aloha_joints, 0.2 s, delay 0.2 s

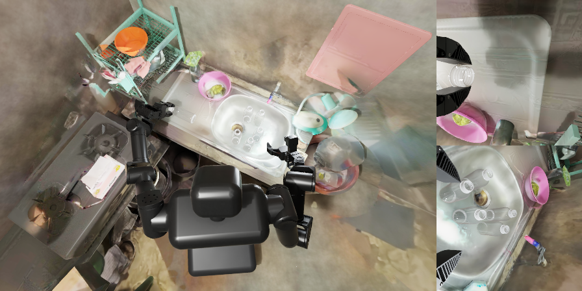R joints 24 -14 -30 -152 -8 71 40, 371 -331 167, 78 24 -58, 27 -96 -4, 94. L joints -43 23 -8 -56 126 39 64, 638 242 90, 46 -44 -78, 70 -36 61, 33. Camera -33 -3 1311, 32 -2 -95, -7 -100 -1
[-0.747, 0.396, -0.132, -0.981, 2.194, 0.686, 1.111, 0.35, 0.418, -0.251, -0.525, -2.653, -0.132, 1.248, 0.689, 1.00]

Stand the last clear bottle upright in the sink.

[-0.643, 0.400, -0.129, -1.200, 2.139, 0.675, 1.079, 0.09, 0.418, -0.251, -0.525, -2.653, -0.132, 1.248, 0.689, 1.00]
